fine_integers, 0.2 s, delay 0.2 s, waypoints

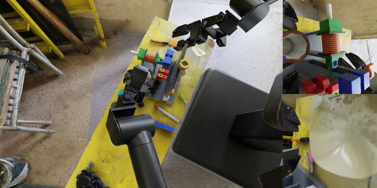R 366 -184 45, 64 19 -75, -29 96 0, 36. L 404 43 102, 2 -71 -70, -100 -4 1, 66. Camera 314 268 913, 9 -18 -98, -90 -44 0
36641,-18371,4537,-3510,23937,1376,3634,40431,4279,10161,17914,-17191,7489,6575

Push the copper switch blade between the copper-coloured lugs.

36648,-18401,4514,-3514,23936,1368,3578,40344,4183,10032,16599,-18167,6967,2427
